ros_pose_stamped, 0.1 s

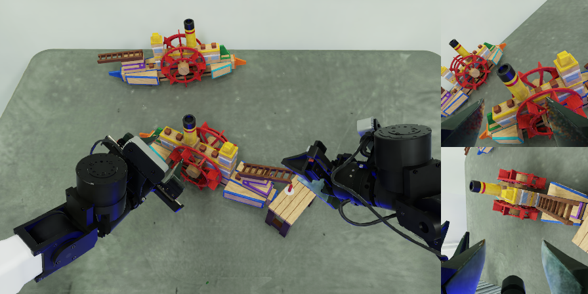R 278 -135 235, 52 64 -57, -11 -61 -79, 51. L 327 93 219, 84 -39 -37, -53 -71 -47, 59. Camera -7 -8 715, 57 0 -82, 1 -100 0
right_pose: {position: {x: 0.2777, y: -0.1349, z: 0.2347}, orientation: {x: -0.870, y: 0.166, z: -0.220, w: 0.409}}
right_gripper: {position: 0.0510}
left_pose: {position: {x: 0.3269, y: 0.0925, z: 0.2192}, orientation: {x: -0.734, y: 0.380, z: -0.561, w: 0.026}}
left_gripper: {position: 0.0589}

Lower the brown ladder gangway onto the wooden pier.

right_pose: {position: {x: 0.2915, y: -0.1335, z: 0.2251}, orientation: {x: -0.854, y: 0.336, z: -0.110, w: 0.382}}
right_gripper: {position: 0.0505}
left_pose: {position: {x: 0.2841, y: 0.1108, z: 0.2447}, orientation: {x: -0.713, y: 0.376, z: -0.576, w: -0.135}}
left_gripper: {position: 0.0599}
